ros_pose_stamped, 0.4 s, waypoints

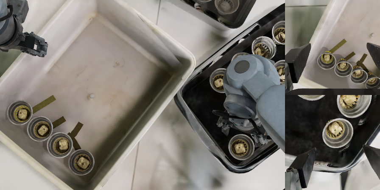R 369 -270 118, -18 -22 -96, -3 -97 23, 67. L 348 243 215, 4 1 -100, 25 -97 0, 77. Camera 191 -98 1189, 17 7 -98, 39 -92 0
right_pose: {position: {x: 0.3690, y: -0.2704, z: 0.1184}, orientation: {x: 0.989, y: -0.024, z: -0.089, w: 0.114}}
right_gripper: {position: 0.0673}
left_pose: {position: {x: 0.3477, y: 0.2429, z: 0.2153}, orientation: {x: -0.992, y: -0.124, z: -0.020, w: 0.003}}
left_gripper: {position: 0.0768}

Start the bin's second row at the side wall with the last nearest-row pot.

right_pose: {position: {x: 0.3697, y: -0.2743, z: 0.1126}, orientation: {x: 0.989, y: -0.028, z: -0.090, w: 0.117}}
right_gripper: {position: 0.0679}
left_pose: {position: {x: 0.3476, y: 0.2429, z: 0.2153}, orientation: {x: -0.992, y: -0.123, z: -0.020, w: 0.004}}
left_gripper: {position: 0.0761}
